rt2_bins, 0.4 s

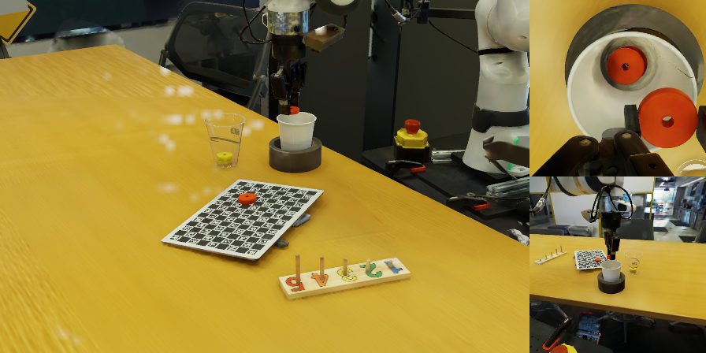R 460 -146 140, -3 0 -100, 75 66 -2, 37. Camera 1057 1198 614, -34 -85 -40, -93 37 0

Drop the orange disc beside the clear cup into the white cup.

0 121 125 123 128 128 127 255
